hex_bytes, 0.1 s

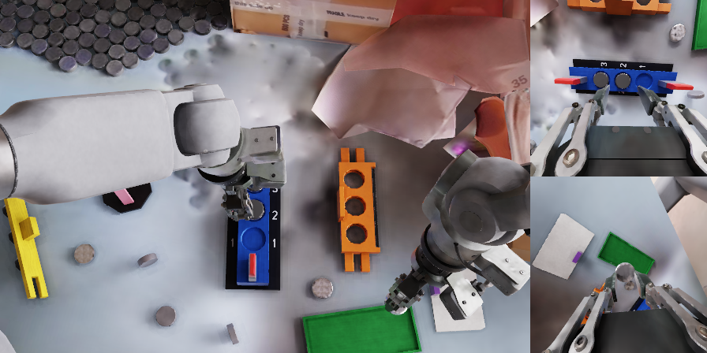R 203 885 120, -17 96 -24, -69 -29 -66, 33. L -26 904 288, 18 98 0, 2 0 -100, 52. Camera 1002, 0 94 34, 100 0 0

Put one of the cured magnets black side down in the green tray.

8378018AC91B87B73FFFF8057FF805800800800694
